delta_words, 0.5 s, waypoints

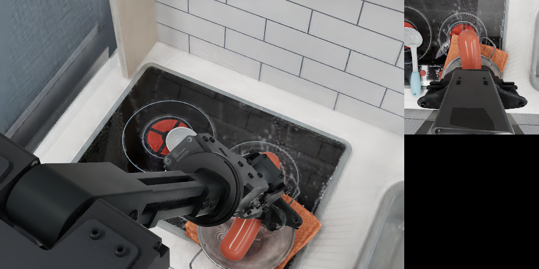R 51 581 291, 14 94 32, 91 1 -42, 27. Camera 630, 0 83 55, 100 0 0

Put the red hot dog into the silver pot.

R down 1 tipaway 0 open 11
